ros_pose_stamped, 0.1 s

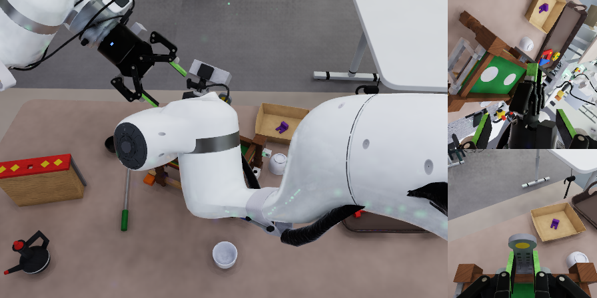R 568 -31 179, 74 -35 -57, -43 -91 -1, 26. L 563 77 252, -25 -73 -64, 41 -68 61, 87. Camera 12 -52 743, 63 2 -78, 3 -100 0
right_pose: {position: {x: 0.5683, y: -0.0309, z: 0.1793}, orientation: {x: 0.865, y: -0.194, z: 0.452, w: 0.099}}
right_gripper: {position: 0.0263}
left_pose: {position: {x: 0.5634, y: 0.0771, z: 0.2520}, orientation: {x: 0.894, y: 0.146, z: -0.203, w: 0.373}}
left_gripper: {position: 0.0871}

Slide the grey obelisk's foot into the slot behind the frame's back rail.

right_pose: {position: {x: 0.5686, y: -0.0309, z: 0.1792}, orientation: {x: 0.864, y: -0.195, z: 0.453, w: 0.098}}
right_gripper: {position: 0.0004}
left_pose: {position: {x: 0.5634, y: 0.0770, z: 0.2518}, orientation: {x: 0.894, y: 0.146, z: -0.203, w: 0.373}}
left_gripper: {position: 0.0876}
